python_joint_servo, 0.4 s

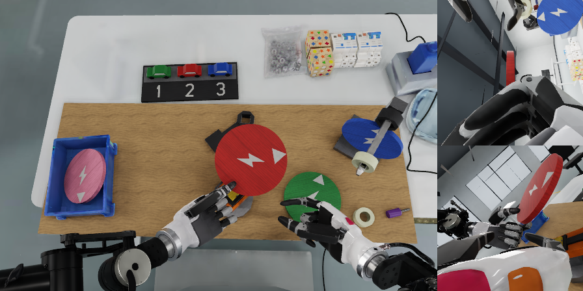R joints 25 -49 24 125 -4 -34 -10, 294 -57 226, 23 97 4, 71 -14 -69, 43, tips -25 113 190, -27 174 197, -32 130 140, -50 131 138, -69 135 136. L joints -33 32 -9 -113 -43 25 -23, 342 34 218, 69 -67 27, 36 -1 -93, 10, tips 24 131 187, 25 164 192, 33 132 139, 50 134 137, 68 137 135. Camera 174 23 875, 34 7 -94, 9 -100 -4
right.servo_j([0.431, -0.859, 0.428, 2.185, -0.066, -0.595, -0.168])
right.gripper.move(0.043)
right.move_thumb(-0.025, 0.113, 0.190)
right.move_index(-0.027, 0.174, 0.197)
right.move_middle(-0.032, 0.130, 0.140)
right.move_ring(-0.050, 0.131, 0.138)
right.move_little(-0.069, 0.135, 0.136)
left.servo_j([-0.585, 0.554, -0.163, -1.977, -0.755, 0.428, -0.397])
left.gripper.move(0.010)
left.move_thumb(0.024, 0.131, 0.187)
left.move_index(0.025, 0.164, 0.192)
left.move_middle(0.033, 0.132, 0.139)
left.move_ring(0.050, 0.134, 0.137)
left.move_little(0.068, 0.137, 0.135)

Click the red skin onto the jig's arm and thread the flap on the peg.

right.servo_j([0.172, -0.626, 0.636, 2.127, 0.319, -0.657, 0.032])
right.gripper.move(0.040)
left.servo_j([-0.584, 0.555, -0.163, -1.981, -0.756, 0.426, -0.397])
left.gripper.move(0.000)
